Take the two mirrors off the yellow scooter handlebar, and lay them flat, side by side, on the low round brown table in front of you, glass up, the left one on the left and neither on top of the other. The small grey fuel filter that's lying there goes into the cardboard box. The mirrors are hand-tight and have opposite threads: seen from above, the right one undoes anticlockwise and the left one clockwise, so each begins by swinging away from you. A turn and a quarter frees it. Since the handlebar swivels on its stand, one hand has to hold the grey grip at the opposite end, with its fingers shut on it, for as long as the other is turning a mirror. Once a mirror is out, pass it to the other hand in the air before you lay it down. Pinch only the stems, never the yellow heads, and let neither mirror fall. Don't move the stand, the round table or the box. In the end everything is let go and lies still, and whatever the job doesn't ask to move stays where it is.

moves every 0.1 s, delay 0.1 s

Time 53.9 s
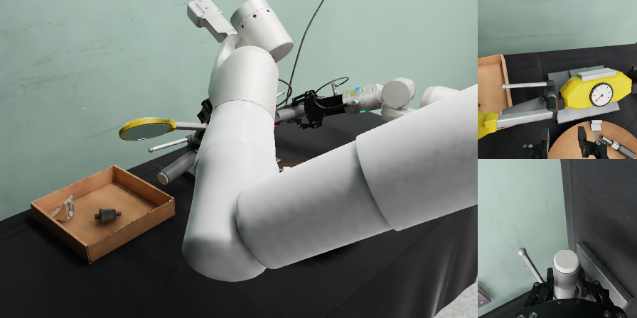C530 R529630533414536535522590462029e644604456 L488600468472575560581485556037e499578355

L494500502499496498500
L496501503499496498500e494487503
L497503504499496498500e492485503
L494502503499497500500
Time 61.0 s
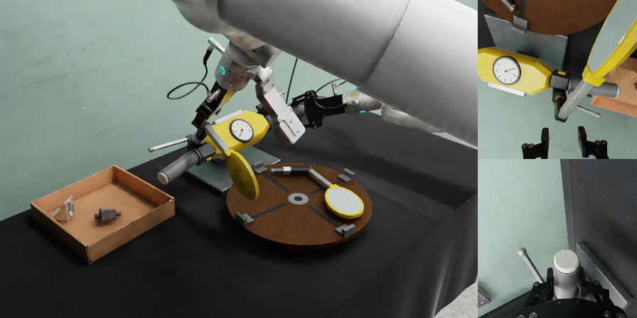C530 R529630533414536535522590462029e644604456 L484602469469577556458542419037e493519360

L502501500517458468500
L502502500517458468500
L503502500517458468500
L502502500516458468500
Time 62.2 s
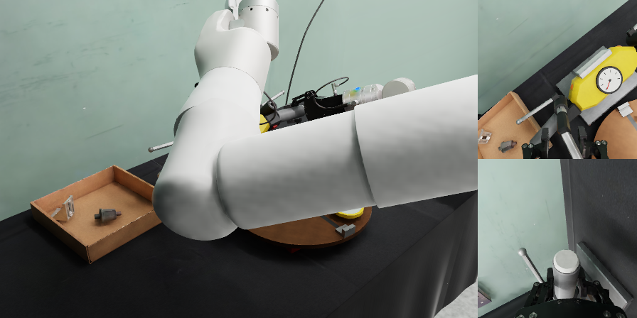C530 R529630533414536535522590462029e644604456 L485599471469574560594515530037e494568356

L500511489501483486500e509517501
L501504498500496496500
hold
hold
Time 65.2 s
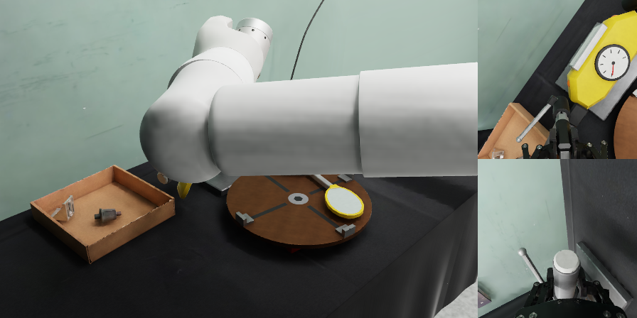C530 R529630533414536535522590462029e644604456 L482611476469577556586548482018e491549362

L500501498487529522490
L500500498487529522490
L500500498487529522490
L500500498487529521490
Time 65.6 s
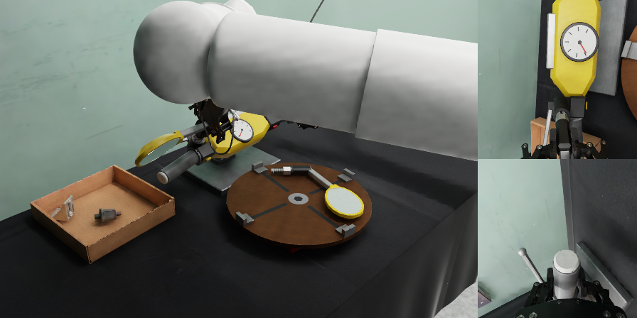C530 R529630533414536535522590462029e644604456 L482611476469577556551563442018e492533365

L500500498488529521490
L500500498488529521490
L500500499487529521490
L500500499487529522490
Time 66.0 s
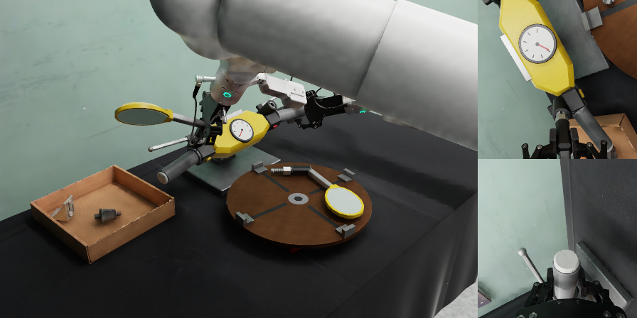C530 R529630533414536535522590462029e644604456 L482611476469577556507560421018e495523368

L500500499487531523490e505491504
L500500499486534524490e502496501
L500500499485536525490
L500500499484538528490
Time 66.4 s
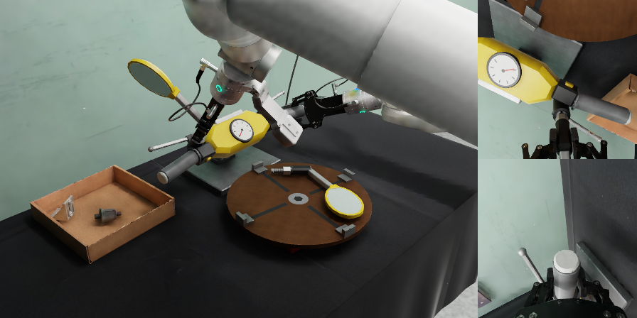C530 R529630533414536535522590462029e644604456 L482611476469577555443531424018e498518371

L500500499483540529490e507490506
L500500499483542530490e504495503
L501500499484541529490
L501500499483541530490
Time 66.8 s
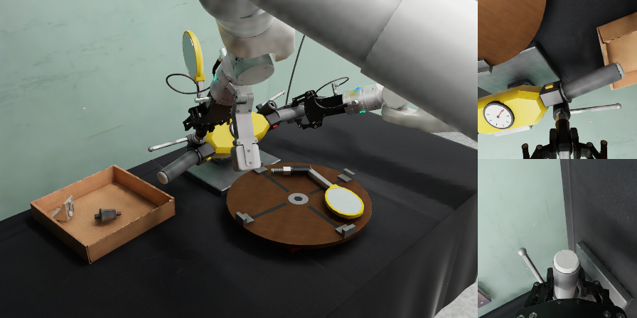C530 R529630533414536535522590462029e644604456 L482611475468577556406481472018e501513373

L502496496489524517490e501496497
L504491493497506504490e488504484
L506486489
L508483487
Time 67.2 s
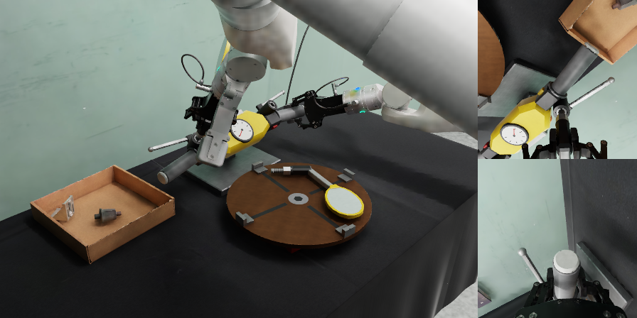C530 R529630533414536535522590462029e644604456 L483608474468577555406465495018e501511372

L507484489e490501479
L505486493e487508480
L503493498
L503498500
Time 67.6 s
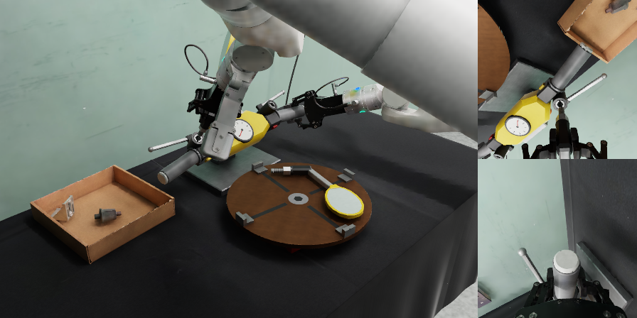C530 R529630533414536535522590462029e644604456 L485603469468577555407465495018e498511365

hold
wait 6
R500500500500500499531 L500500500510483485490
R500500500500500499531 L500499501520467471490
R499499499500500500527 L499501499522463465490
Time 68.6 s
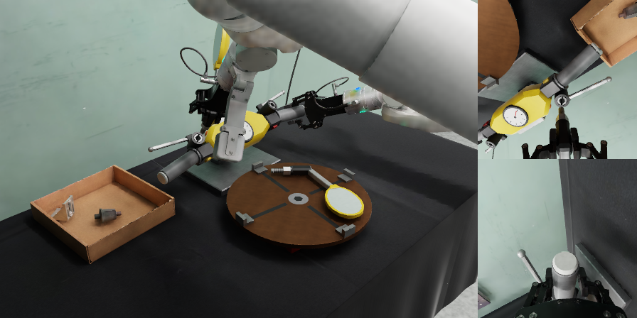C530 R530631534415538536523589461051e645604456 L485602470470575559406488468018e495516361

R496496497500499502508 L501502499521464464490e481541473
R509491490502498501500e508506490 L500502499519467467490e485539476
R522487484504497499500e521508485 L502503499517471468490
R523489486503497499500 L502502499513478475490
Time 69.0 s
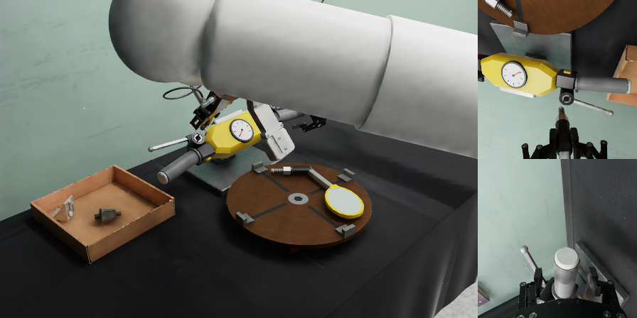C530 R533628531414536535523590464059e648605454 L485602470475570567440543433018e489530351

R519489481506495497500 L501501500513477472490
R515486473510493496500 L502501501516471465490
R509491478507494497500 L500501500511480477490
R503493476507494497500 L502502499510484478490
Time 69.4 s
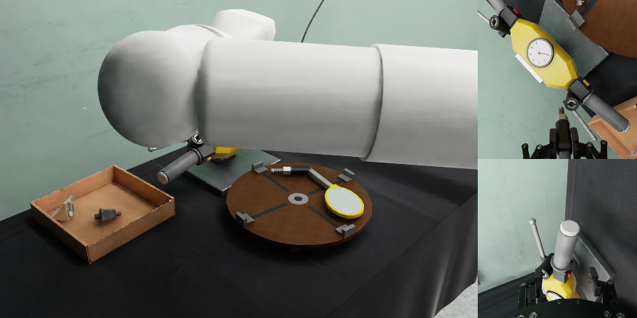C530 R539623524413536533529592474059e657606451 L485602470478567571482569430018e487538346

R499490469509492496500 L502500501513478469490
R497490470508493496500 L499501499511480473490
R497491470508493496495e508501494 L501501499510481473490
R496489466510492496495e509500494 L502500500511478468490
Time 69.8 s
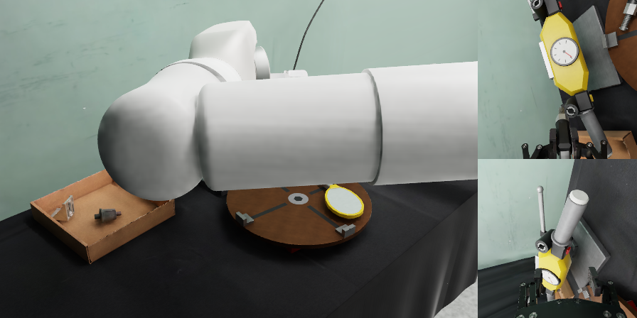C530 R539619513412538529537593490058e662605450 L486602470483562577536576447018e487548341

R496490469508492497500 L500501500510482473490e504529490
R496490469508492496500 L500502500510482471490e506530489
R496490467510492496500 L501502500511479465490
R496490469509493497500 L499502499509483471490
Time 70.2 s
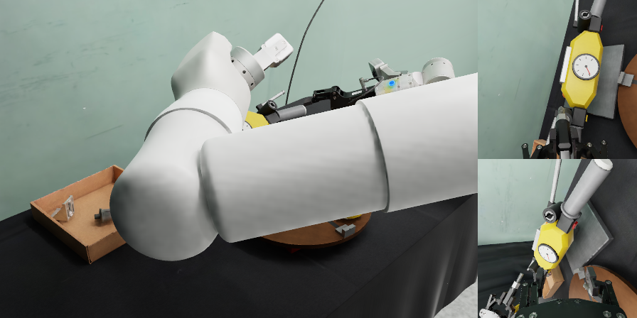C530 R538615502411539525541591504055e665604449 L486602470487557581575560471018e489557337

R497491469508493496500 L499502499508483470490
R496489466509492496500 L499501500509481465490
R496489469508492497500 L499501500508484470490
R496490468509492496494 L501502500507485469490
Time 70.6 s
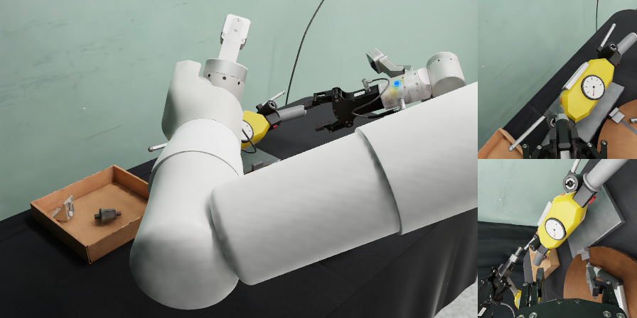C530 R536611490411541521545587519055e667603449 L486602470490552585598520499018e492567334

R496489466510492496494 L501501501508483464490
R495488469508492497495 L500500501507485469490e513525497
R496488470509493497500 L500501501506486468490e514525498
R496486467511492496500 L502501501507485462490
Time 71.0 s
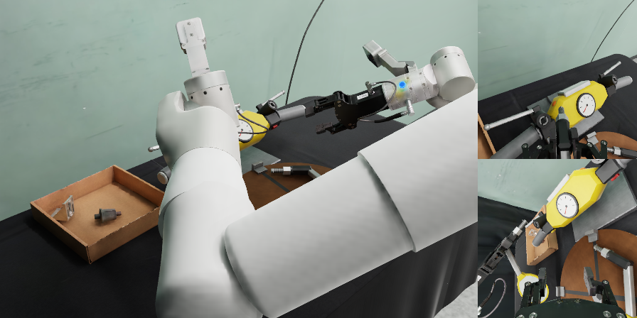C530 R535608478412543518547581535049e668603450 L486602470494546588594472521018e496575332

R495488468509492497500 L500502500506486468490
R495487470509492497500 L500502500505487467490
R496487467510492496500 L501500501506487461490
R495485469508492498500 L500500501505488467490
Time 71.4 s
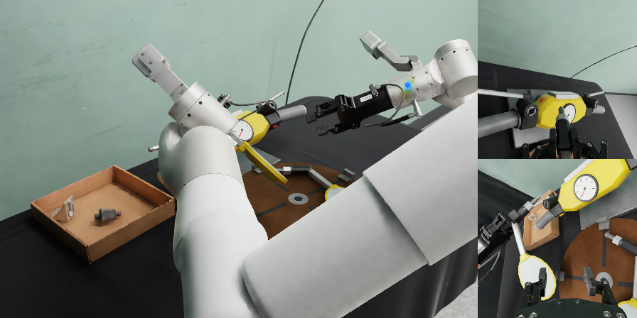C530 R534604466413547515548572550048e665602452 L486602470499540592561428532018e501582331

R492489472508492498494 L513506496502494485490
R491493476509493497494 L528510491501499497490
R490492476508493497500 L533511490
R493494485505495499500 L520508493
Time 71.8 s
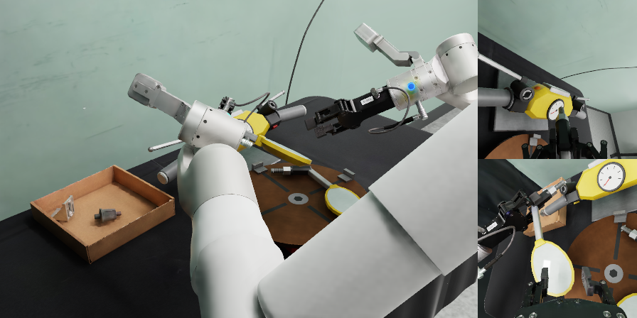C530 R532601455414550512545562564043e659603455 L493604468499537593543416534018e505587328

R491497492504496499500 L516506495
R490502494505496498500 L516506495
R490501495505496499500 L519507494
R492501495504496499500 L516506495
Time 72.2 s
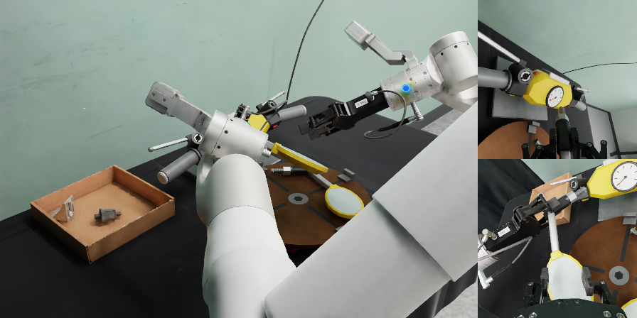C530 R529601453415551511543557570043e655603456 L498606466499537593543416534018e506588325

R493501496503497499500 L512504496
R494500497 L510503497
R494501498502498499500 L509503498
R494502499502498499500 L509504498
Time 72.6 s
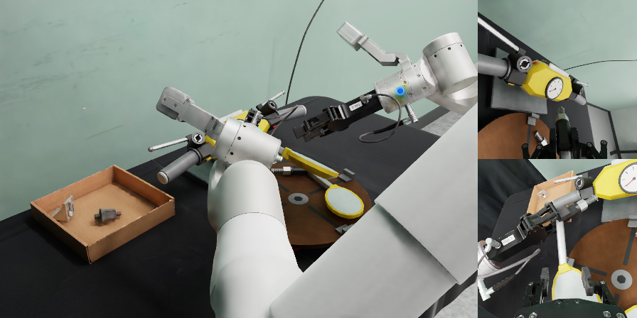C530 R526602452415552510542554573043e652603457 L502607465499537593543416534018e507588323

R493502500502498500500 L509504498
R493503499502498500500 L509503497
R496502499 L507502498
R498500498 L504502499
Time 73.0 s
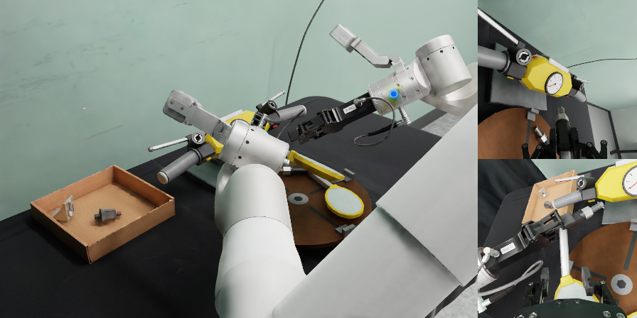C530 R524603452415552510541552575043e651603458 L505608464499537593543416534018e508589323

R499499499 L502501500
R499499499
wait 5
R493505502500499500491
R488508504500499500491
R488509505500499500494
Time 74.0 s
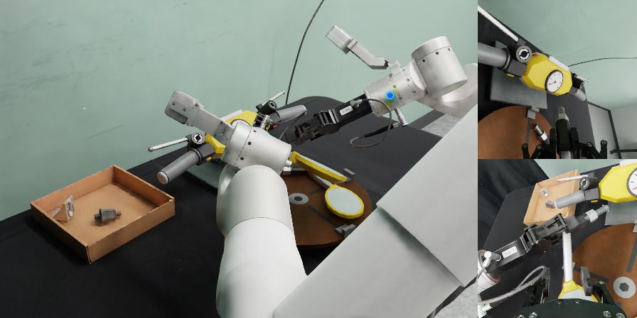C530 R522604452415552509539552576038e650602458 L505609463500537593543416534018e508589322

R490507503
R492506503
R496503502
R496503501
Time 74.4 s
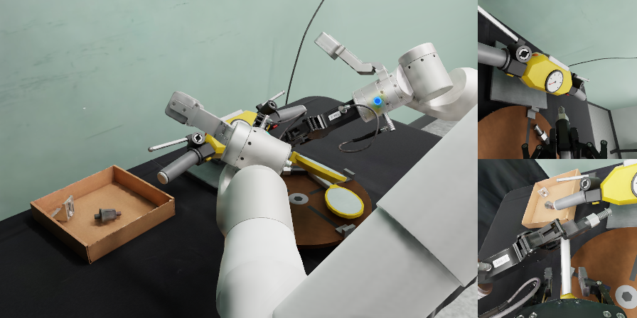C530 R518607453415552508539552576034e647603458 L505609463500537593543416534018e508589322

R495503501
R494504501
R493503502
R495503501
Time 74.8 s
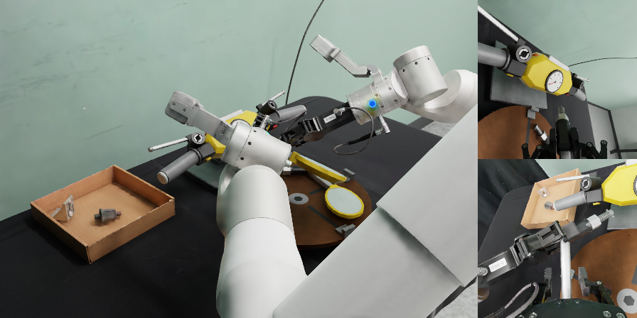C530 R516608453415552508539552576034e646603458 L505609463500537593543416534018e508589322

R497501501499500501466
R499500501499500501466
R501500502500501500478
R501499500500500500488
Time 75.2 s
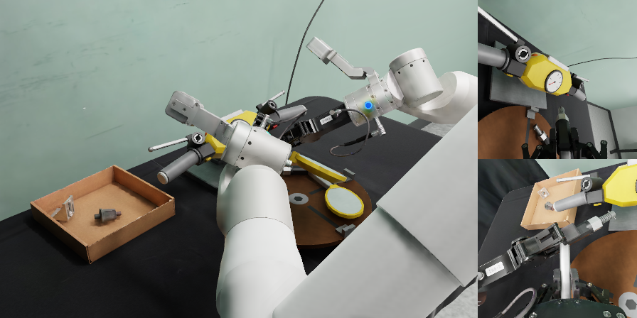C530 R515609454415552507538552576013e645603458 L505608464500537593543416534018e508589322

R501499500500500500488
R500500500500500500488
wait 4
L500501500500500500524
L500501500500500500524
L500500500500500500520
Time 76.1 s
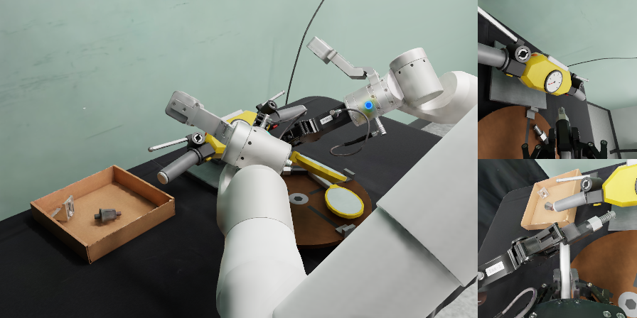C530 R515609454415552508538552576013e645603458 L505608464499537593543416534036e508589322

L500500500500500500505
hold
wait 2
L498495486500500500509
L495490472500500500509
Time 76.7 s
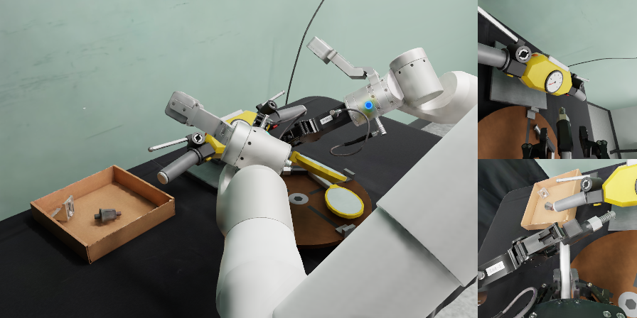C530 R515609454415552508538552576013e645603458 L506608462500537593542416534044e508587319

L492489465500500500506
R498508501503502496490 L486492466499500500508
R495516502506503491490 L481494468499499500507
R492517500507502490490 L479495471500499501505
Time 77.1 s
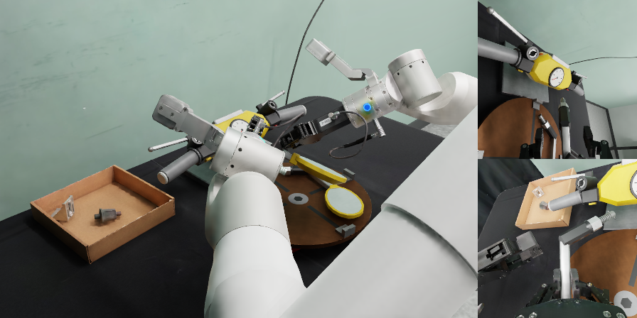C530 R515613454419557512544546577013e642603458 L501604449500537593542416534055e507578308

R491516502507502491490 L476498474499500501507
R492517502507503490490 L471500475499500501507
R492517502507503490490 L467500476499499501505
R491518501508503490490 L467502477499499500507
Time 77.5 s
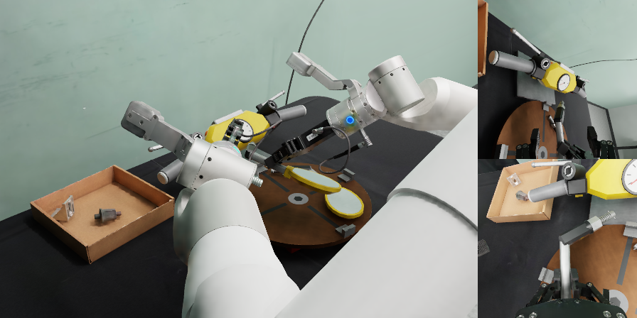C530 R512620456428566522553531579013e633603456 L491603439500537593542416533062e506568300

R491521503509504488490 L467502479499499500506
R492517500507503490490 L473502484
R493516500506502491490 L481501489
R495519502507502491490 L487500492
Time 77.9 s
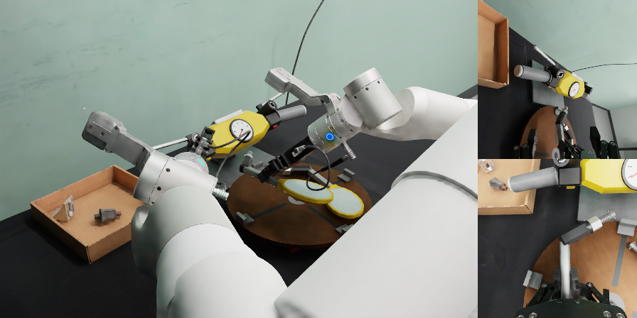C530 R510627457439573531560516579013e624603454 L481603433500537593542416534068e505561297

R495517501506502492490 L489500493
R497513500504502494490 L494500496
R498510500503501496490 L498500498e502504499
R498510500503501497490 Le503505499
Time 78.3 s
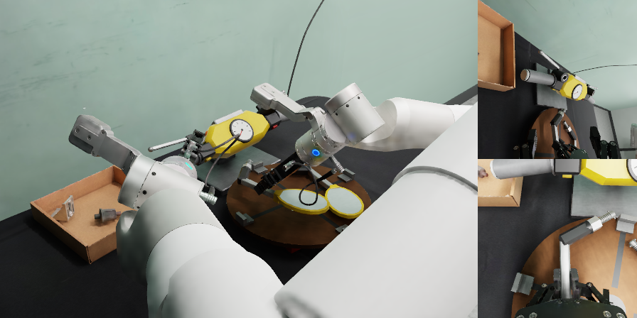C530 R509634457447576538563505578013e619602451 L478603431499538593542416534068e505560297

R499508500502501498490
R499507500502501498490
R499504501
R499504500
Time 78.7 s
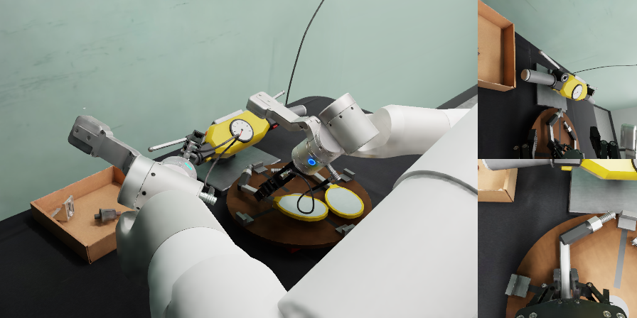C530 R509638457450577541564501577013e617602450 L478603431499538593542416534068e506561296

R499504500
R499505500
R500503500500500500519
R500502500500500500519
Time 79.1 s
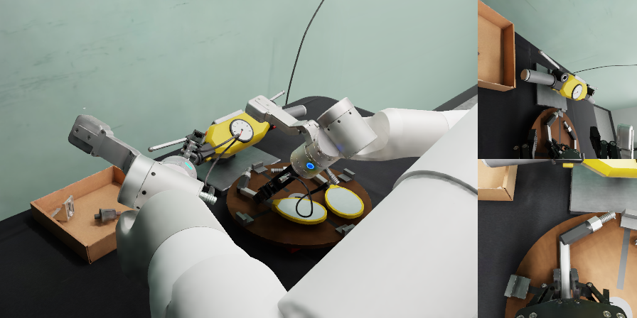C530 R509639457450576541564500577015e617602450 L478603431499538593542416534068e506561296

R501501500500500500516
hold
hold
R501502500
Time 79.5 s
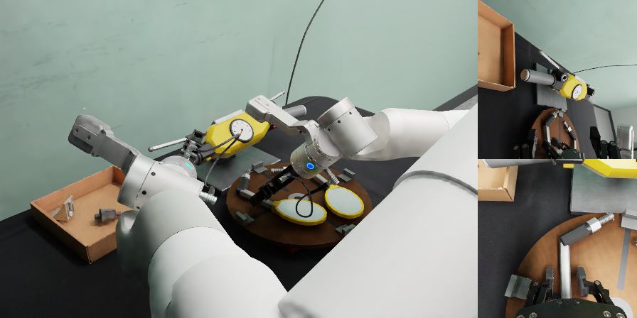C530 R509639457450576541564501577031e617602450 L478603431499538593542416534068e506561296

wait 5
R501483499504500504500
R502466498507500508500
R505459498507499509507
R509461502506499508507
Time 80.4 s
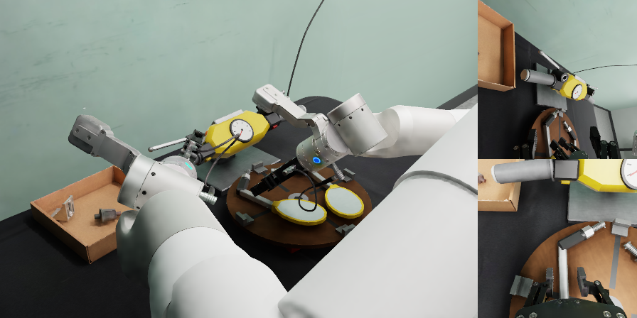C530 R510629457444569547564500577033e620603450 L478603431499538593542416534068e506561296

R515466512504500506515
R522471518502500504512
R525478523500501502518
R524483522500501501512e519508492
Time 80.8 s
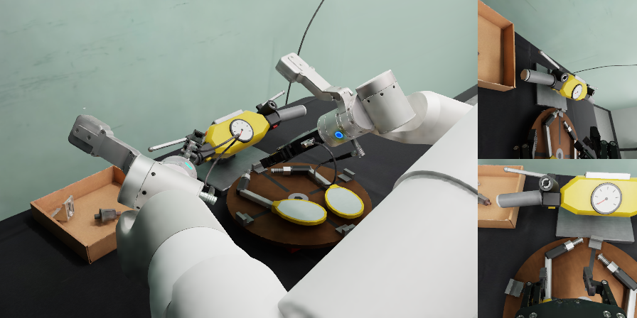C530 R517616463440563549563500577052e627606448 L478603431499538593542416534068e506561296

R521487520500501500507
R511493511
R509494509499500501511
R510493509499499501511
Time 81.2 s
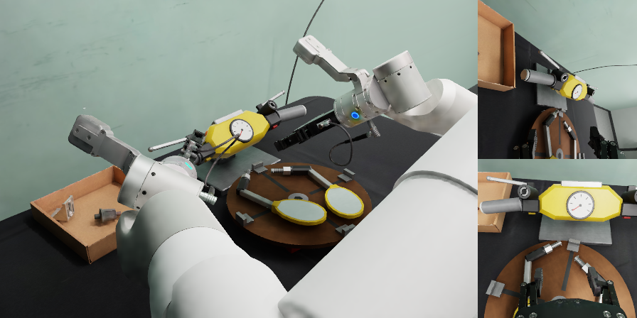C530 R523613469440563550564500577062e632608447 L478603431499538593542416534068e506561296

R511492512500500500507
R509494508e504503495
R507495506e504503495
R504496504
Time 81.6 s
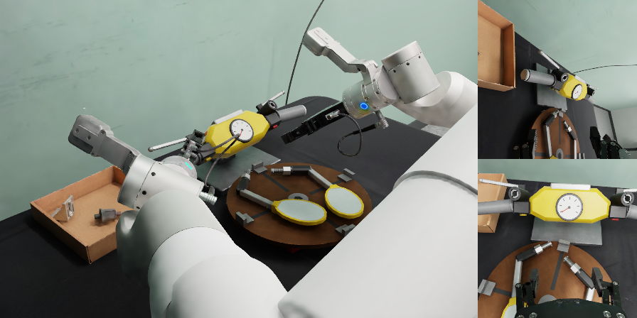C530 R527611473441563550564499577069e634608447 L478603431499538593542416534068e506561296

R503495503
R505496504
R505496505
R505496505
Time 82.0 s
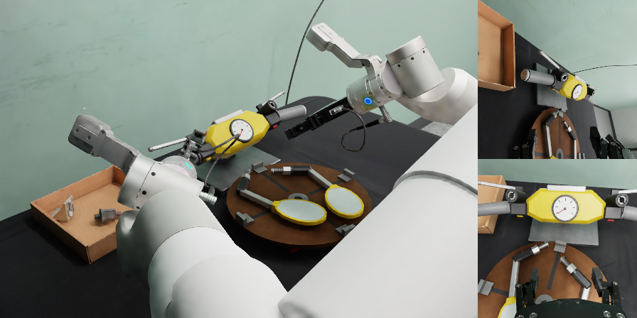C530 R529609475440563550564500577069e635608447 L478603431499538593542416534068e506561296

R503497503
hold
hold
hold
